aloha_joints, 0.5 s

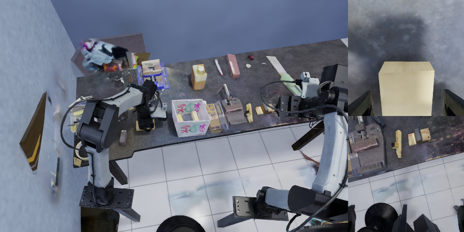R joints -13 77 99 -85 -7 -10, 275 -350 311, 48 3 -88, 0 -100 -3, 98. L joints -19 114 78 -54 4 60, 342 182 26, -1 -7 -100, -98 -20 2, 66. Camera -142 26 927, 51 3 -86, 7 -100 0
[-0.327, 1.981, 1.368, -0.938, 0.064, 1.043, 0.67, -0.220, 1.341, 1.734, -1.477, -0.126, -0.178, 1.00]

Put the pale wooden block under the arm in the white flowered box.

[-0.327, 1.973, 1.375, -0.946, 0.058, 1.038, 0.00, -0.220, 1.341, 1.734, -1.477, -0.126, -0.178, 1.00]
